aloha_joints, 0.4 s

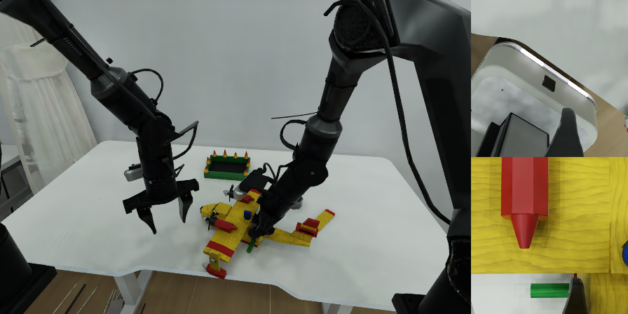R joints 32 127 -43 -55 -17 18, 255 -66 52, 13 40 -91, 95 -32 0, 54. L joints -43 103 -41 2 32 -82, 182 126 121, -2 0 -100, 58 -81 -1, 58. Camera -175 -57 511, 85 9 -52, 11 -99 0
[-0.750, 1.805, -0.718, 0.034, 0.563, -1.431, 0.58, 0.561, 2.219, -0.752, -0.962, -0.298, 0.317, 0.54]

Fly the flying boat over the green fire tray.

[-0.655, 1.794, -0.852, -0.104, 0.795, -1.318, 0.60, 0.483, 2.054, -0.684, -1.257, -0.220, 0.647, 0.55]
